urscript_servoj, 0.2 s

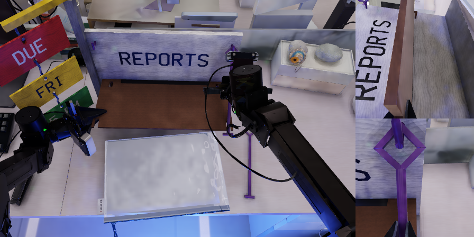R joints 15 92 83 -24 17 13, 475 -218 256, 84 -7 -54, -9 -100 -1, 8. L joints 0 113 61 42 66 93, 463 143 158, 40 -91 -9, -16 2 -99, 6. Camera 6 -6 899, 49 -7 -87, -10 -99 3
servoj([0.2638, 1.6052, 1.4484, -0.4173, 0.2942, 0.2183]) # right
rq_move(233) # right
servoj([-0.0069, 1.9789, 1.0703, 0.7351, 1.1433, 1.6269]) # left
rq_move(238) # left

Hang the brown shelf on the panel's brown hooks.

servoj([0.2639, 1.6013, 1.4442, -0.4024, 0.2965, 0.2195]) # right
rq_move(255) # right
rq_move(255) # left
